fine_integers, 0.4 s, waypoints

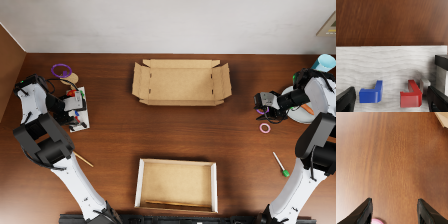R 404 -285 85, -1 58 -82, 100 3 0, 45. L 409 468 28, 5 -28 -96, -96 -29 3, 69. Camera 42 55 868, 42 2 -91, 2 -100 -1
40425,-28544,8541,-18432,-18946,-5868,4473,40932,46765,2757,23561,-17423,3040,6917

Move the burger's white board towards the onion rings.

40424,-28556,8544,-18436,-18944,-5869,4498,41071,46735,3184,23556,-17438,3102,6926
